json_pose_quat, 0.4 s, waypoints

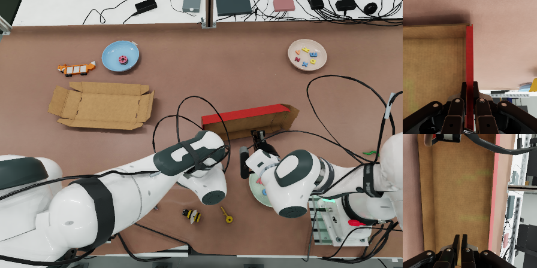R 257 -167 160, 81 10 -58, 57 10 81, 7. L 280 31 101, 77 8 -64, -10 99 1, 10. Camera -12 26 938, 33 2 -94, -1 -100 -2
{"right": {"position": [0.257, -0.167, 0.160], "rotation": [0.309, 0.579, 0.675, 0.337], "gripper": 0.007}, "left": {"position": [0.280, 0.031, 0.101], "rotation": [0.426, -0.044, 0.903, 0.024], "gripper": 0.010}}

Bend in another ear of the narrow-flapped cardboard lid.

{"right": {"position": [0.272, -0.203, 0.158], "rotation": [0.194, 0.635, 0.716, 0.214], "gripper": 0.008}, "left": {"position": [0.292, 0.064, 0.126], "rotation": [0.226, -0.060, 0.972, 0.014], "gripper": 0.000}}
